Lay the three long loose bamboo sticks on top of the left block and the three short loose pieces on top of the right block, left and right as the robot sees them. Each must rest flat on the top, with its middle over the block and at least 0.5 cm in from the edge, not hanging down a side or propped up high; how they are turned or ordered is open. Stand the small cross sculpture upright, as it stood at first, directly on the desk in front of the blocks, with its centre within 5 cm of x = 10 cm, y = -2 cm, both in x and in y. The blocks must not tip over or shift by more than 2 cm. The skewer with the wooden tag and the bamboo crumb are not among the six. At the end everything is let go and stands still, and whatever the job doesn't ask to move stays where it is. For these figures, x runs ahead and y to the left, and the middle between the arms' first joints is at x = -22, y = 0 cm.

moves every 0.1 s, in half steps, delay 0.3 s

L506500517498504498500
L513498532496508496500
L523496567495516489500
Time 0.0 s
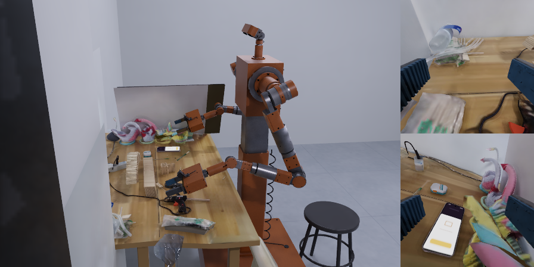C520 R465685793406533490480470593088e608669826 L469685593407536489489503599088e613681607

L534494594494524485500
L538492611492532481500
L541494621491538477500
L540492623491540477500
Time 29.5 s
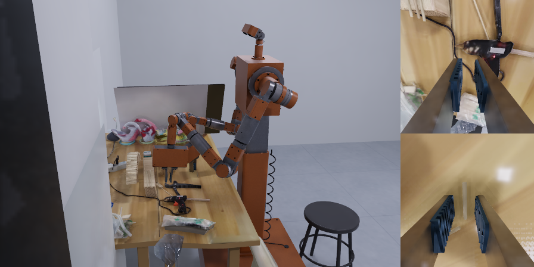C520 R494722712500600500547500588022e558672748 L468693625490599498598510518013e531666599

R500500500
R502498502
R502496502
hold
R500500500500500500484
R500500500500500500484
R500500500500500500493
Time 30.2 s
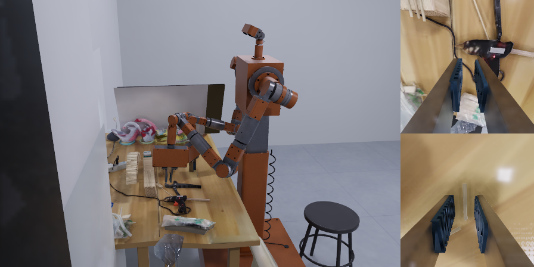C520 R494722712499600500547501588021e558673748 L468693625490599498598510518013e531666599

hold
hold
hold
R500488500
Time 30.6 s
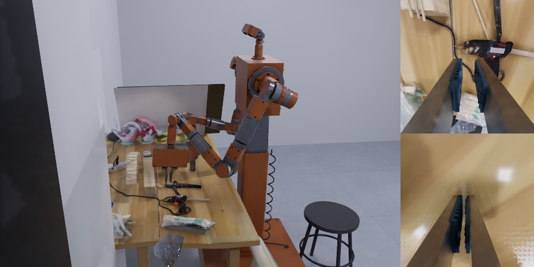C520 R494722712499600500547501588003e558672748 L468693625490599498598510518013e531666599

R500478500
R498470498
R500466500
R498480500e485502508
R498494500e489504511
hold
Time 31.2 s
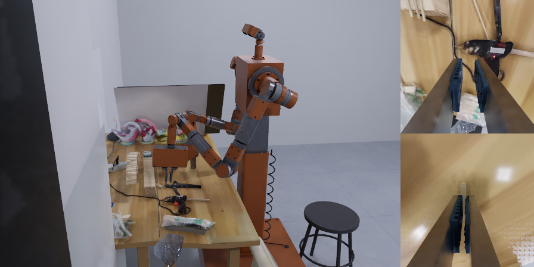C520 R495717713500600500548500588003e557672747 L468693625490599498598510518013e531666599

hold
hold
R494484499500498500500
R488468501500496500500
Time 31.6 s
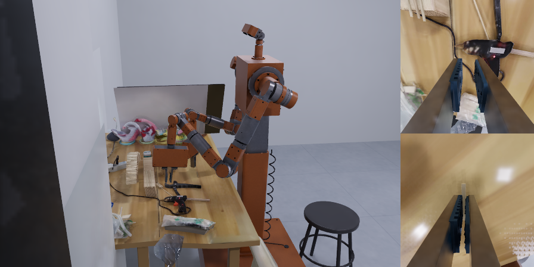C520 R495715712500600499547501588003e555672748 L468693625490599498598510518013e531666599

R447456502500484504500
R413450502501472508500
R385456505501464510500
R375468506501458510500e384472529
R366478511503458510500e386466533
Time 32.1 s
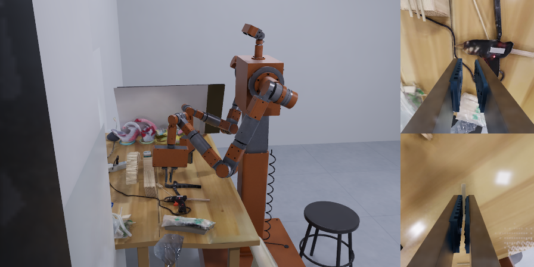C520 R485707712498600500536501593003e544670748 L468693625490599498598510518013e531666599

R364484511503458510500
R368488509503460510500
R372492510503462510500
R398502509501472506500
